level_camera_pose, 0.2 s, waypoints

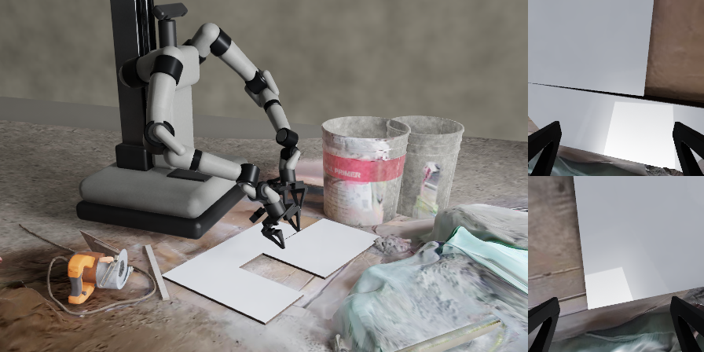R 80 785 1593, 43 90 0, 54 -25 80, 89. L 96 789 1836, 11 92 -38, 66 21 72, 88. Camera 875, 0 34 94, 100 0 0
R520696648543590500554475580089 L524697709511592462566521572088

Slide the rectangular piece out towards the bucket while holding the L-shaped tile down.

R520696648542591499554476581090 L525698710512592463566520572090
